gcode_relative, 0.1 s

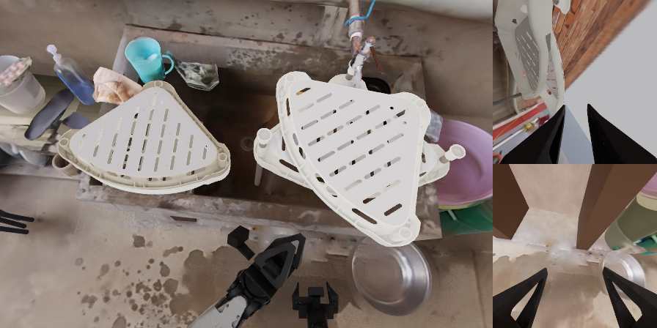R 602 -284 -346, 78 -7 -62, 3 -99 16, 89. L 680 -145 139, 48 -40 78, -56 54 62, 35. Base. Camera 622 -53 677, 36 0 -93, 3 -100 2

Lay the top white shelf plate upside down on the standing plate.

M2
